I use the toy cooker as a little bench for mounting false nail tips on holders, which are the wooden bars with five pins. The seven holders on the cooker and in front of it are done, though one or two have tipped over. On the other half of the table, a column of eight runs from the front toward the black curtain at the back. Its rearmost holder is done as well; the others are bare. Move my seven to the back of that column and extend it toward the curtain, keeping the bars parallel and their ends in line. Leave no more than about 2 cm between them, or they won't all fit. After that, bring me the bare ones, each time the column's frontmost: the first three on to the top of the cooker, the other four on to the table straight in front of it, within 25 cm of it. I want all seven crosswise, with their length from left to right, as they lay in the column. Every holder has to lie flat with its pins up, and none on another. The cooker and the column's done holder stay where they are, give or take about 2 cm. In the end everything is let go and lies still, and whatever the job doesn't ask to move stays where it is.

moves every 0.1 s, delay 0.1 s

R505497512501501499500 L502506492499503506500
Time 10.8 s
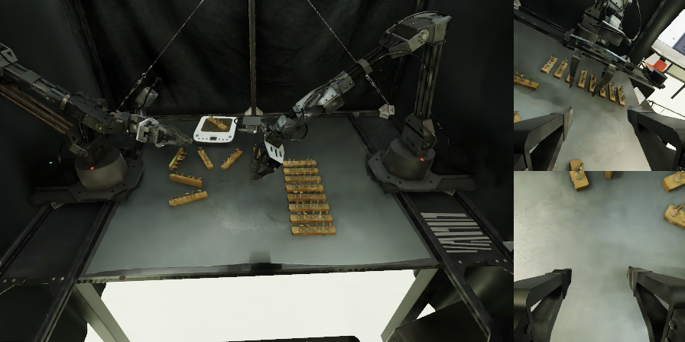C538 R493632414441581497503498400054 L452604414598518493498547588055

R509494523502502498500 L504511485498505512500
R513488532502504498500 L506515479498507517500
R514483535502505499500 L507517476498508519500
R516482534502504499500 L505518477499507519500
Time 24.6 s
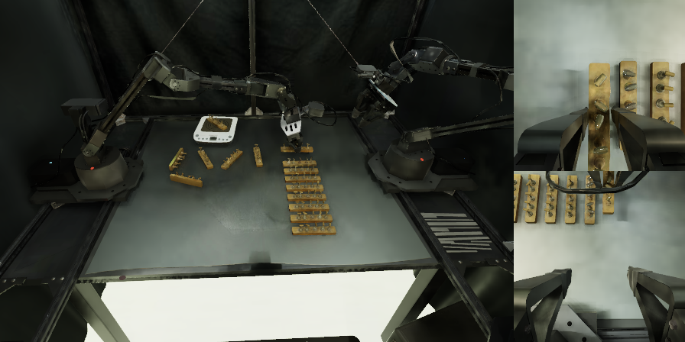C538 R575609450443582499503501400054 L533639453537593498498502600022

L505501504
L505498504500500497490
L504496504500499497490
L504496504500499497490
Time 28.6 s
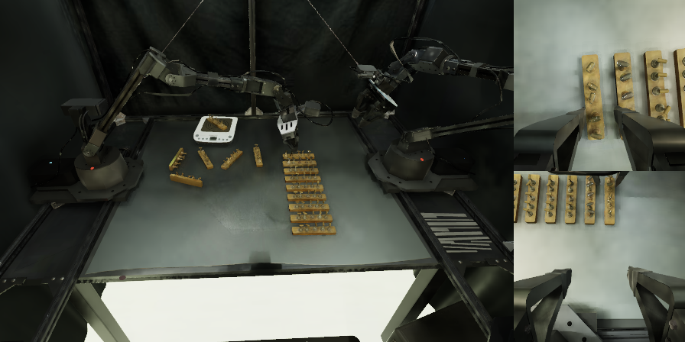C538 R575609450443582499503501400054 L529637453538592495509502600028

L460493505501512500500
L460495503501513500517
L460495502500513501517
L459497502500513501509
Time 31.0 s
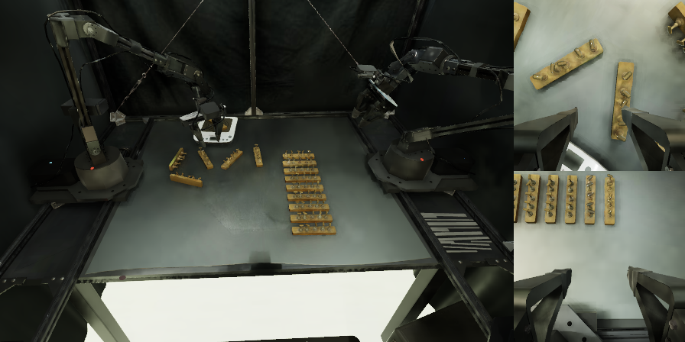C538 R575609450443582499503501400054 L458633455519595475586497552043

L482506497498503503500
L484506497498503502500
L486506497498502502500
L487506497498502503500
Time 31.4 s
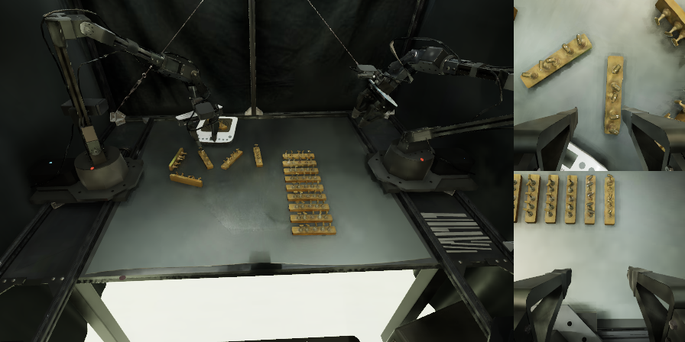C538 R575609450443582499503501400054 L454633455517595475588497548043

L486506497498503503500
L485506496498503503500
L488505496498502502500
L491505496498501502500
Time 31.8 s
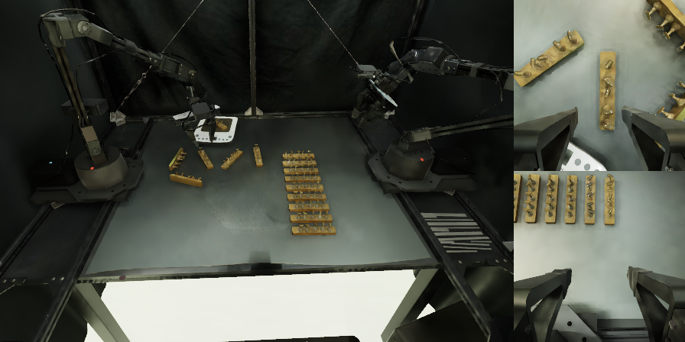C538 R575609450443582499503501400054 L452633456516595475589497545043

L493506496498500502500
L493506496497500503500
L493506497497500503500
L494506497498499503500
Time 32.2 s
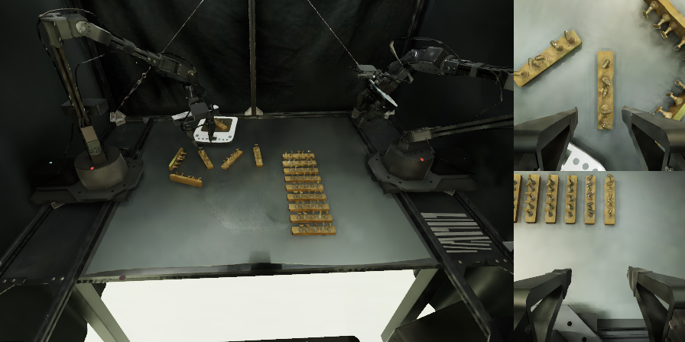C538 R575609450443582499503501400054 L451633455516595475590497544043

L495505497
L497505497
L498504498
L499502499
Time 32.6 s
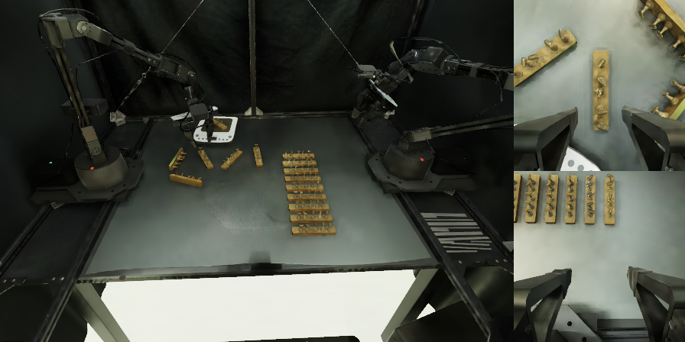C538 R575609450443582499503501400054 L450634455514595474590499544043

hold
hold
hold
hold
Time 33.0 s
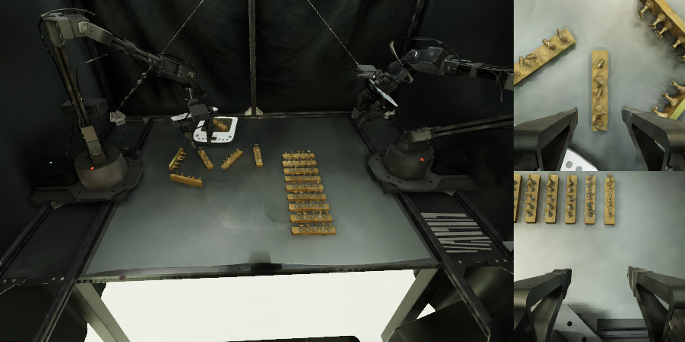C538 R575609450443582499503501400054 L450635455514595473589500545044

L500514499500501499500
L500528499
L501532500
L501529500
L500519500
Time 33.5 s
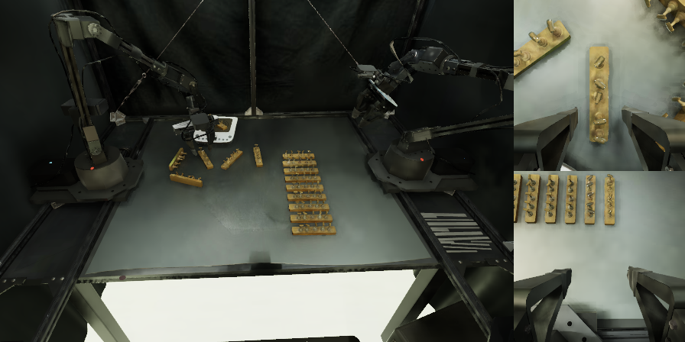C538 R575609450443582499503501400054 L450643454514595473590500545044

L499511500
L500504501
hold
hold
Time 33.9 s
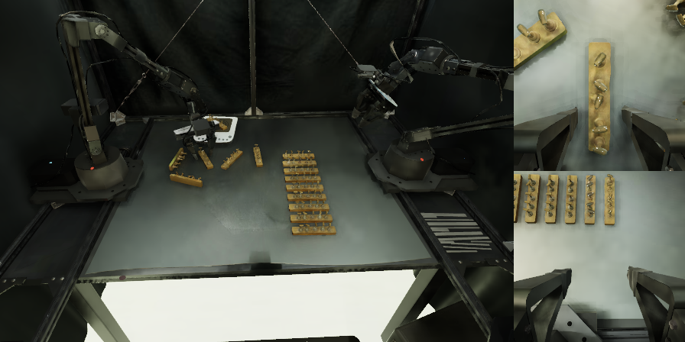C538 R575609450443582499503501400054 L450647454514595473589499545044

hold
hold
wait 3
L499501499500501500460
L499501499500501500460
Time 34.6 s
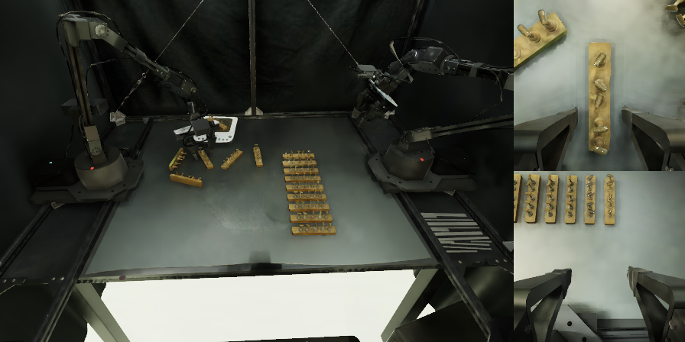C538 R575609450443582499503501400054 L450647454514595473590499545037

L500501500500500500470
L500501500500500500479
L500501500500500500479
L500501500500500500479
L500487500
L500473500
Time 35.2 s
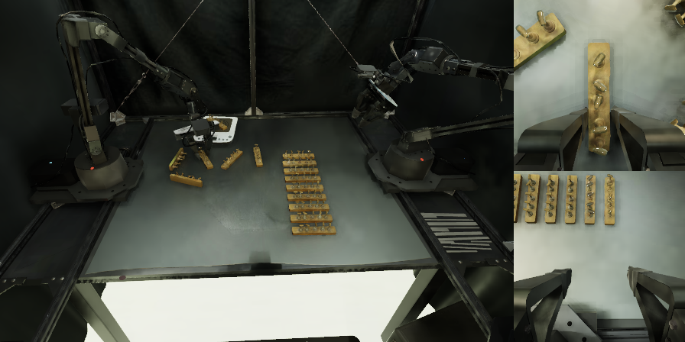C538 R575609450443582499503501400054 L450647454514595472590500544022

L501464501
L504460504
L505472504
L505483504
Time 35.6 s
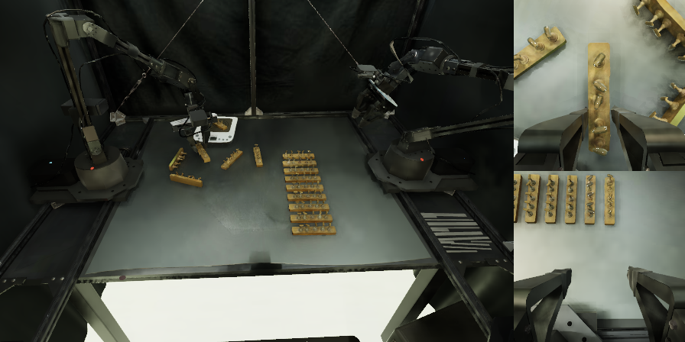C538 R575609450443582499503501400054 L448639453513595471590501544022

L505491504
L506492504
L506492504
L506492504
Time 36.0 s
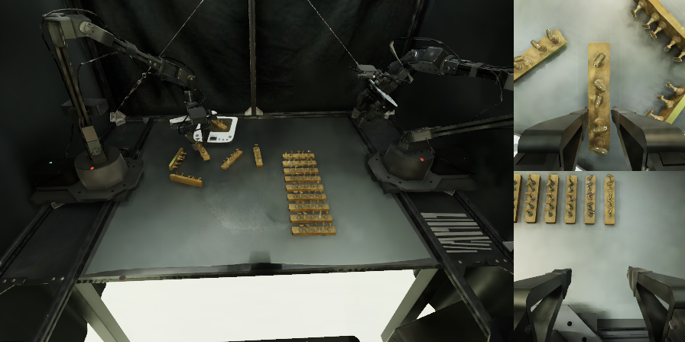C538 R575609450443582499503501400054 L448637453513595471590501544022

L505494503
L502497502
L501498500
hold
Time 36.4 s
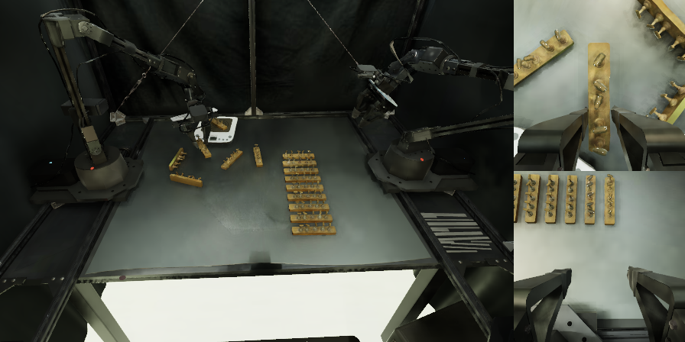C538 R575609450443582499503501400054 L450635454514595473590499544022

hold
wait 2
L512498501500495500490
L524495502500490500490
L534497502499488500490
